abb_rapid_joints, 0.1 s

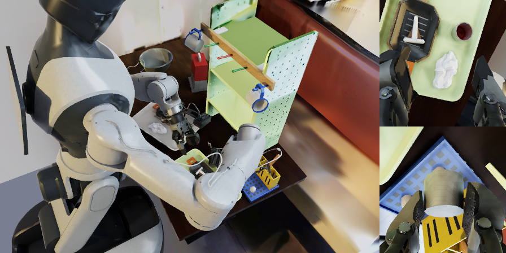R joints -11 -30 -2 -93 -128 -57 -25, 431 -275 86, 12 17 -98, 61 76 21, 40. L joints 58 -83 -34 -110 50 8 -74, 270 -153 174, 9 -65 -76, -84 -45 29, 59. Camera -40 -735 1077, 31 57 -76, 88 -47 0
T_ROB_R: MoveAbsJ [-11.3,-30.4,-2.2,-93.2,-128.2,-57.1,-24.6], vmax, fine, tool0;
T_ROB_R: g_MoveTo 40.2;
T_ROB_L: MoveAbsJ [57.8,-83.3,-33.6,-109.8,49.9,8.4,-74.0], vmax, fine, tool0;
T_ROB_L: g_MoveTo 58.7;

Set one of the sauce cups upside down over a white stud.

T_ROB_R: MoveAbsJ [-5.9,-29.7,-8.5,-94.9,-129.8,-57.3,-22.0], vmax, fine, tool0;
T_ROB_R: g_MoveTo 0.0;
T_ROB_L: MoveAbsJ [57.0,-84.9,-27.9,-106.4,53.4,7.1,-72.3], vmax, fine, tool0;
T_ROB_L: g_MoveTo 60.4;
